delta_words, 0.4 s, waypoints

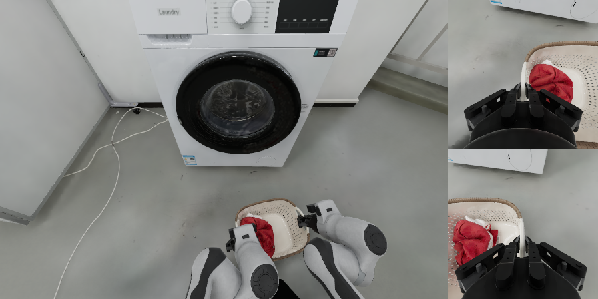R 329 805 232, -17 89 43, 97 7 24, 7. L 50 799 152, -11 89 45, 97 0 23, 9. Camera 961, -1 80 60, 100 1 0

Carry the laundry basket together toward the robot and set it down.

R up 25 tipaway 0 close 7 L right 1 up 23 near 2 tipaway 0 close 9
